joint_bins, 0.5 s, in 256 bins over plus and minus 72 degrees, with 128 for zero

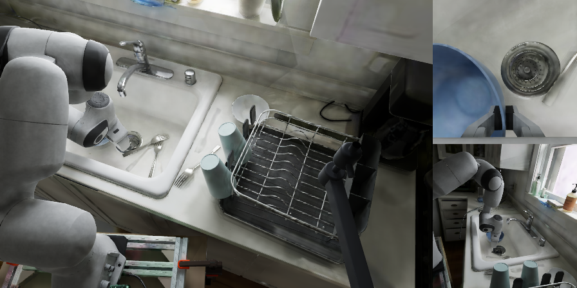R joints -6 56 19 -125 27 188 57, 480 109 -125, 9 21 -97, -57 -79 -23, 3. Camera -113 -349 848, 51 2 -86, 4 -100 0

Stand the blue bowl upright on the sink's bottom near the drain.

128 128 128 128 125 128 131 0
